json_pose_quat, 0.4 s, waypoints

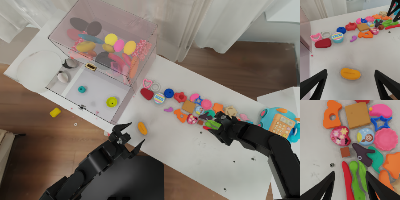R 383 -475 57, 27 37 -89, 77 -64 -3, 52. L 346 -136 106, 56 -65 -51, -76 -65 0, 82. Camera 339 -188 686, 24 0 -97, 2 -100 1
{"right": {"position": [0.383, -0.475, 0.057], "rotation": [0.114, -0.881, -0.409, -0.207], "gripper": 0.052}, "left": {"position": [0.346, -0.136, 0.106], "rotation": [0.205, 0.789, -0.364, 0.450], "gripper": 0.082}}

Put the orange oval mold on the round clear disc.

{"right": {"position": [0.395, -0.573, 0.051], "rotation": [0.109, -0.874, -0.413, -0.230], "gripper": 0.053}, "left": {"position": [0.362, -0.143, 0.046], "rotation": [0.200, 0.798, -0.376, 0.427], "gripper": 0.084}}
